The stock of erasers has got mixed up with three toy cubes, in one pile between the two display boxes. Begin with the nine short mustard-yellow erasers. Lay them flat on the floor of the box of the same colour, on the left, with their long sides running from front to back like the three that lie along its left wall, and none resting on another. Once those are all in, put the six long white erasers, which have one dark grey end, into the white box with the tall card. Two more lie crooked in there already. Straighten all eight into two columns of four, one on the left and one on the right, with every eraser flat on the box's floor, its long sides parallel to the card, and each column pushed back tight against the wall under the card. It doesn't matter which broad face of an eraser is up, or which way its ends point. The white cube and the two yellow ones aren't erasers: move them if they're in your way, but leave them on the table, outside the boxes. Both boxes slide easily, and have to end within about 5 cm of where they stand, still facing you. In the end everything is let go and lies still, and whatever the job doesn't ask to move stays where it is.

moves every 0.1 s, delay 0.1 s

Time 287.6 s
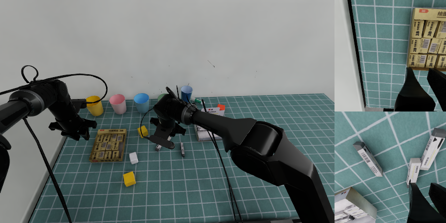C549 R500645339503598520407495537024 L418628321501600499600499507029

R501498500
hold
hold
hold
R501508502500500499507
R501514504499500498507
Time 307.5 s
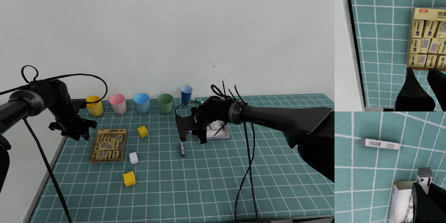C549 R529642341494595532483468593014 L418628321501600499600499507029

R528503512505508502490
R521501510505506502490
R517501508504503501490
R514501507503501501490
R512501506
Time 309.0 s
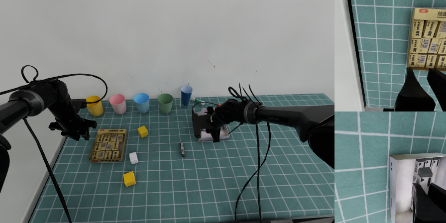C549 R542646345495593536491464593015 L418628321501600499600499507029

R501500501
hold
hold
hold
hold
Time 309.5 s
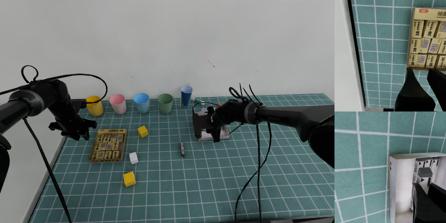C549 R542646346495593536491463592015 L418628321501600499600499507029

hold
R499502500
R498504500
R497507500
R496509500500499501490
R495511499
R495513499
R495514498499498500490
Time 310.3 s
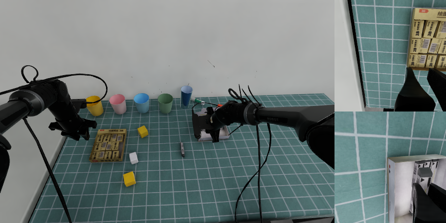C549 R542647346493592538491462592015 L418628321501600499600499507029

R495514498
R496512498
R497512498
R497512498
R498514498
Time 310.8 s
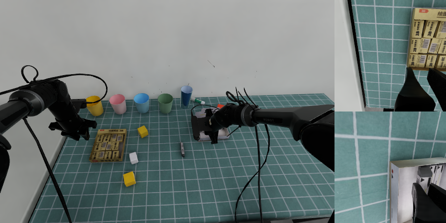C549 R541650346492592538491462592015 L418628321501600499600499507029

R498513498
R498510498
R499507498
R499506498
R499506498
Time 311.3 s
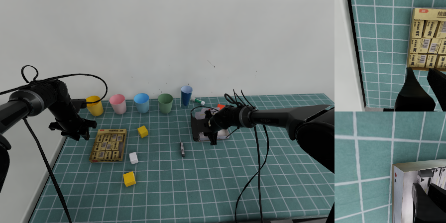C549 R541653346492592537491462592015 L418628321501600499600499507029

R499505498
R499503499
hold
hold
hold
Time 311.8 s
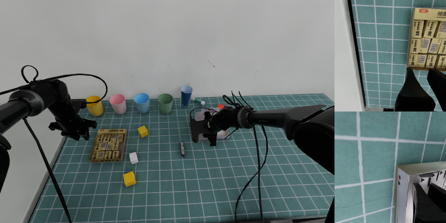C549 R540654346492593537490463592015 L418628321501600499600499507029

hold
R500499500500500500514
R500499500500500500509
R501499500500502500506
R502499500500503499500
R501499505500503499500
R501499509
